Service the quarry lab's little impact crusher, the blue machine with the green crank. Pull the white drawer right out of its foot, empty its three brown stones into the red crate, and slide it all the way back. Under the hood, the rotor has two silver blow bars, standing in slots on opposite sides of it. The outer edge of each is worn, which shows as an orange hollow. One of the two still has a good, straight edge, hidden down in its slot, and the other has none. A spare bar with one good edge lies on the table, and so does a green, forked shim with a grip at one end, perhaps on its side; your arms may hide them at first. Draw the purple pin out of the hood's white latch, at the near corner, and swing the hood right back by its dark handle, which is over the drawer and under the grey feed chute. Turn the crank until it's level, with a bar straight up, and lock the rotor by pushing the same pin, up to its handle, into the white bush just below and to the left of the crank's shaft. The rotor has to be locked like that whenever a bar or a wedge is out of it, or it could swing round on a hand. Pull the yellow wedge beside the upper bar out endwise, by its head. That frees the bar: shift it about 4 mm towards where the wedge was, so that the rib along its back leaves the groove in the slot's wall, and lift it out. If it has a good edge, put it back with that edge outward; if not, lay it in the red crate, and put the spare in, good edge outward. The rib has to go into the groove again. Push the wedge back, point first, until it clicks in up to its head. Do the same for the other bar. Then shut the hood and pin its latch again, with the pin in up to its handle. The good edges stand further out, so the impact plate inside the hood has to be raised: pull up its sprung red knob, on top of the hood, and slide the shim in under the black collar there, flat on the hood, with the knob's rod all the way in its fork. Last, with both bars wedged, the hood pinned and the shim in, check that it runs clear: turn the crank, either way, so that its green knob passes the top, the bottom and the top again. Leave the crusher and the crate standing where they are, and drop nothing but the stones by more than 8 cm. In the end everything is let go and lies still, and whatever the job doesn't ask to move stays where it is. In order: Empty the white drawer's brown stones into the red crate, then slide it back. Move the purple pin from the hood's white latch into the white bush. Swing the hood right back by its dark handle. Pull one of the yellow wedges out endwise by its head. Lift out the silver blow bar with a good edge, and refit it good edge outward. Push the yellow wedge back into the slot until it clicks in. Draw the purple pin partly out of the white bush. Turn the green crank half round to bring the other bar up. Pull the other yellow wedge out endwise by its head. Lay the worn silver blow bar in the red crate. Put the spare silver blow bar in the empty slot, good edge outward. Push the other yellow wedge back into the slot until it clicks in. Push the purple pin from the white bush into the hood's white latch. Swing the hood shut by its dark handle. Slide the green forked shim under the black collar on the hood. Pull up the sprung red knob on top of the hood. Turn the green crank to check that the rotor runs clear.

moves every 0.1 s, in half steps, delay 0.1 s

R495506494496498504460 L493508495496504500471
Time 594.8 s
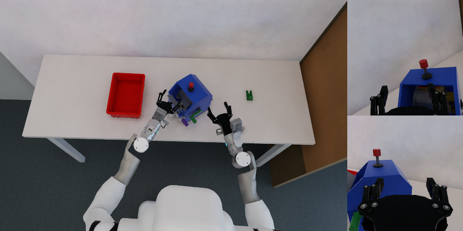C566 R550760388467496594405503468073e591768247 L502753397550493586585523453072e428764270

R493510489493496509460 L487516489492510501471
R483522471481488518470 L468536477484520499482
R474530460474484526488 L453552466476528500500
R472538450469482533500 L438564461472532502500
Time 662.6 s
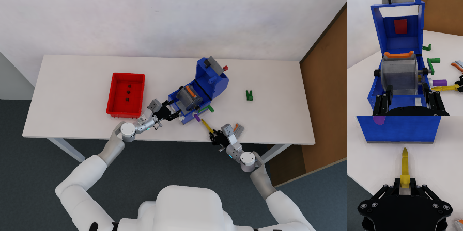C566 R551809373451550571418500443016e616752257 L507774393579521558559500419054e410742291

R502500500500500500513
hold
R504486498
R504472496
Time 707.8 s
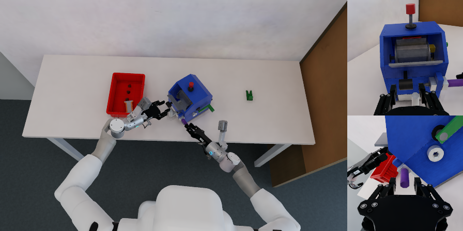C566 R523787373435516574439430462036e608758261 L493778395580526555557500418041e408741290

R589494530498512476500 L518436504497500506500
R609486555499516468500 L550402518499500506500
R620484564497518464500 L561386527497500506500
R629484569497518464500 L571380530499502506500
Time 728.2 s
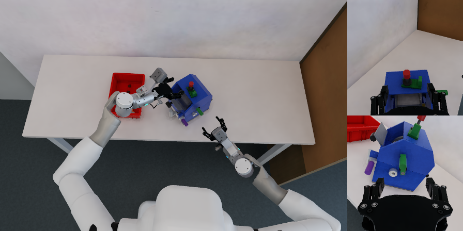C566 R543769370458532585424538448071e629735260 L508738400577537553557500418071e410730302

hold
hold
hold
hold
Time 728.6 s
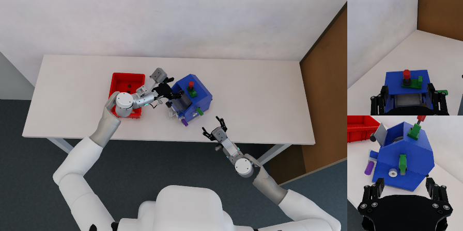C566 R543769370458532585424538448071e629735260 L508738400577537553557500418071e410730302

hold
hold
hold
hold
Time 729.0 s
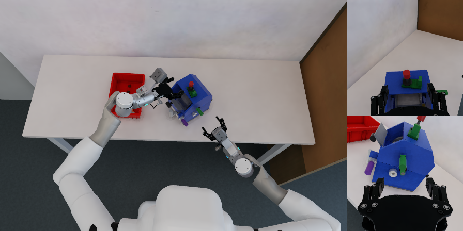C566 R543769370458532585424538448071e629735260 L508738400577537553557500418071e410730302

done
